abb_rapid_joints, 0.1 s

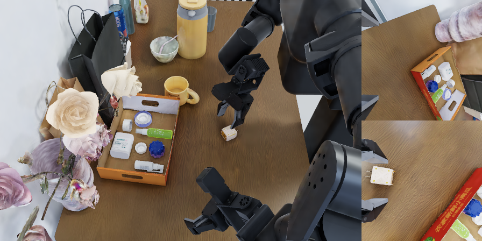R joints 0 -25 54 -124 -78 68 -71, 169 16 87, 27 22 -94, 63 -78 0, 61. L joints 38 106 -40 -117 62 -31 11, 263 359 151, 58 -40 -71, -57 -82 0, 106. Camera 275 698 950, 5 -61 -79, -100 -7 -1
T_ROB_R: MoveAbsJ [-0.1,-24.7,54.3,-123.7,-78.2,68.4,-70.5], vmax, fine, tool0;
T_ROB_R: g_MoveTo 61.4;
T_ROB_L: MoveAbsJ [37.6,106.5,-40.3,-116.6,62.0,-30.6,11.5], vmax, fine, tool0;
T_ROB_L: g_MoveTo 105.8;

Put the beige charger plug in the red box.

T_ROB_R: MoveAbsJ [1.1,-25.2,55.5,-123.9,-75.6,66.7,-69.4], vmax, fine, tool0;
T_ROB_R: g_MoveTo 62.7;
T_ROB_L: g_MoveTo 105.5;
